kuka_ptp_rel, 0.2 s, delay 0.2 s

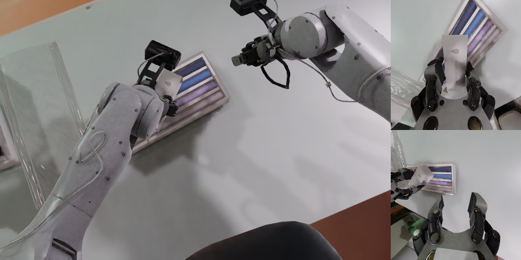R joints -21 -50 23 -70 0 10 61, 547 -191 139, 25 42 -87, 21 -90 -37, 61. L joints 28 -80 -24 -63 38 3 -63, 525 9 83, 28 -25 -93, -66 -75 0, 48. Camera 192 33 1288, 20 -6 -98, -29 -96 0

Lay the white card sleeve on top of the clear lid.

R: GRIP(60.0)
L: PTP_REL {A1 0.20, A2 -0.44, A3 0.18, A4 1.14, A5 0.18, A6 -0.38, A7 0.79}
L: GRIP(45.2)
